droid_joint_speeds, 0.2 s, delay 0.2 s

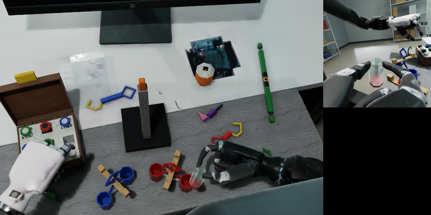R joints -23 -45 42 -25 52 15 0, 320 -49 169, -25 97 4, 95 25 -16, 17, tips 3 91 172, 5 133 184, -7 91 119, -27 92 121, -46 95 119. L joints -21 63 -33 -19 42 -1 7, 418 229 136, 41 -39 -83, 58 -59 56, 35, tips 14 101 164, 16 159 170, 22 103 108, 41 105 108, 58 110 104. Camera 107 80 868, 47 -10 -88, -20 -98 0

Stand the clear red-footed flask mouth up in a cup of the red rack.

[-0.15, 0.05, 0.53, 0.34, -0.44, -0.37, -0.14, 0.93, 0.000, 0.000, 0.000, 0.000, 0.000, 0.000, 0.000, 0.000, 0.000, 0.000, 0.000, 0.000, 0.000, 0.000, 0.000, -0.66, 0.01, -0.34, 0.44, 0.07, -0.26, -0.94, 0.56, 0.000, 0.000, 0.000, 0.000, 0.000, 0.000, 0.000, 0.000, 0.000, 0.000, 0.000, 0.000, 0.000, 0.000, 0.000]
